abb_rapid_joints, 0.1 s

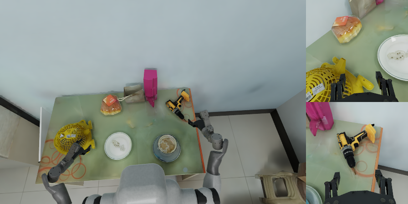R joints -6 17 22 -116 -9 54 49, 470 -325 213, 79 24 -56, 29 -96 1, 72. L joints 34 29 -45 -111 -9 15 -62, 353 414 185, 77 -38 -51, -55 -80 -23, 64. Camera 39 -24 1318, 46 -2 -89, -6 -100 -1
T_ROB_R: MoveAbsJ [-5.5,17.4,22.4,-116.2,-8.6,54.1,48.5], vmax, fine, tool0;
T_ROB_R: g_MoveTo 72.4;
T_ROB_L: MoveAbsJ [33.6,28.8,-44.8,-111.1,-8.6,14.6,-61.6], vmax, fine, tool0;
T_ROB_L: g_MoveTo 64.1;

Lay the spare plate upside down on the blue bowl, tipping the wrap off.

T_ROB_L: MoveAbsJ [39.2,28.8,-43.1,-109.6,-5.8,-5.2,-60.1], vmax, fine, tool0;
T_ROB_L: g_MoveTo 54.8;
